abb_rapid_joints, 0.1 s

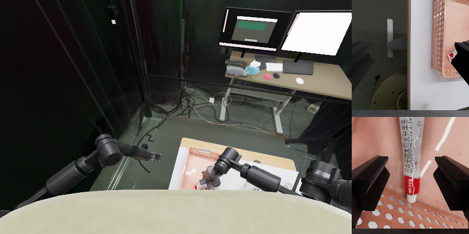R joints -62 85 29 -57 25 64 -56, 410 -171 47, 12 3 -99, 96 24 12, 47. L joints -100 -86 140 -99 -16 75 -41, 484 120 223, 22 -41 -88, -23 -90 37, 76. Torso joints 371. Base. Camera 117 1 988, 66 1 -75, 0 -100 -1
T_ROB_R: MoveAbsJ [-61.7,84.6,28.8,-57.4,24.8,64.3,-55.6], vmax, fine, tool0;
T_ROB_R: g_MoveTo 47.3;
T_ROB_L: MoveAbsJ [-100.2,-85.6,140.1,-99.4,-15.7,74.7,-40.9], vmax, fine, tool0;
T_ROB_L: g_MoveTo 76.5;
Set_torso [371.0];
Set_base [0.0,0.0,0.0];

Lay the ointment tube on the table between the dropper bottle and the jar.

T_ROB_R: MoveAbsJ [-61.8,84.9,28.9,-56.4,24.6,63.4,-56.0], vmax, fine, tool0;
T_ROB_R: g_MoveTo 49.1;
T_ROB_L: g_MoveTo 77.6;
